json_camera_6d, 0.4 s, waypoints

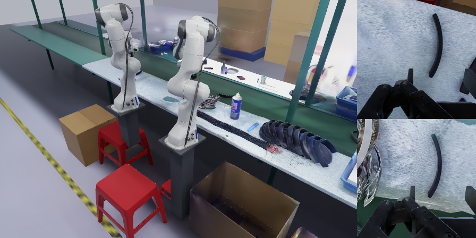R 81 -308 1947, -1 83 55, -86 -29 42, 70. L -439 -449 2170, 0 84 54, -86 -27 43, 70. Camera 1675, 0 -84 -54
{"right": {"position": [0.081, -0.308, 1.947], "rotation": [-0.516, 0.468, -0.718, -0.857, -0.294, 0.424], "gripper": 0.070}, "left": {"position": [-0.439, -0.449, 2.170], "rotation": [-0.511, 0.462, -0.725, -0.860, -0.274, 0.431], "gripper": 0.070}}

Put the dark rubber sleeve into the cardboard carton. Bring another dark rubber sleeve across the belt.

{"right": {"position": [0.085, -0.308, 1.953], "rotation": [-0.539, 0.456, -0.708, -0.842, -0.292, 0.453], "gripper": 0.070}, "left": {"position": [-0.439, -0.449, 2.170], "rotation": [-0.511, 0.462, -0.725, -0.859, -0.274, 0.432], "gripper": 0.070}}
